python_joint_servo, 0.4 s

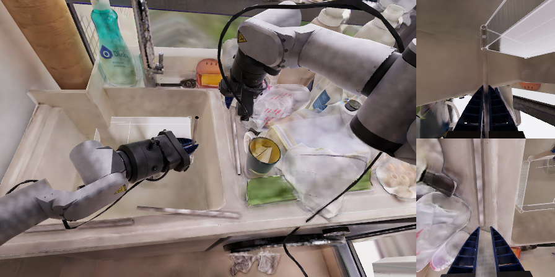R joints -82 -37 70 -51 102 -71 -51, 550 -173 26, 16 -1 -99, 9 100 1, 21. L joints -31 38 -53 -95 -135 -17 100, 429 -42 -11, 51 -72 -47, 84 55 6, 9. Camera 115 7 507, 53 -15 -83, -10 -99 12
right.servo_j([-1.431, -0.653, 1.226, -0.898, 1.779, -1.238, -0.895])
right.gripper.move(0.021)
left.servo_j([-0.545, 0.658, -0.923, -1.656, -2.361, -0.298, 1.749])
left.gripper.move(0.009)

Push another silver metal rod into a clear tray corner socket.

left.servo_j([-0.566, 0.670, -0.894, -1.695, -2.345, -0.366, 1.718])
left.gripper.move(0.000)
